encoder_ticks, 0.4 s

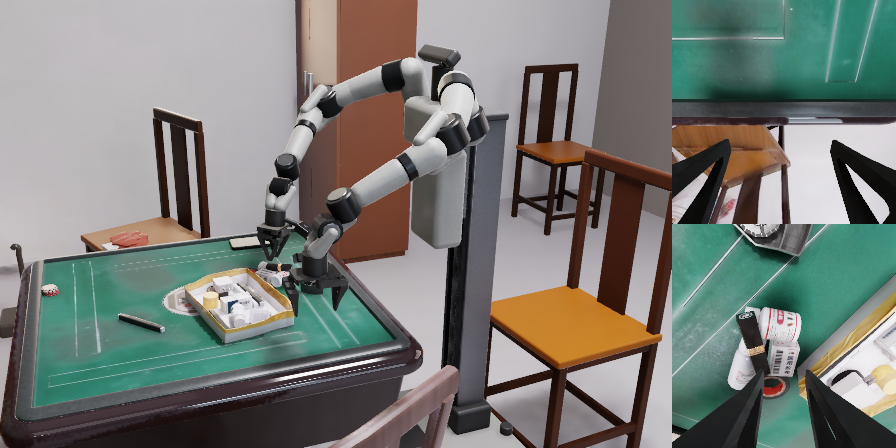R joints -68 28 -86 -83 -18 3 -55, 464 -48 89, 10 5 -99, 64 77 10, 36. L joints -66 52 -76 -67 1 4 -62, 474 376 128, 0 0 -100, -100 0 0, 89. Camera 890 1712 840, -31 -89 -34, -94 33 0
1276,2368,1071,1099,1844,2083,1423,36,1296,2643,1183,1280,2061,2093,1342,89

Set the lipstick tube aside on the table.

1267,2399,1057,1079,1837,2024,1435,36,1296,2643,1183,1280,2061,2093,1342,90
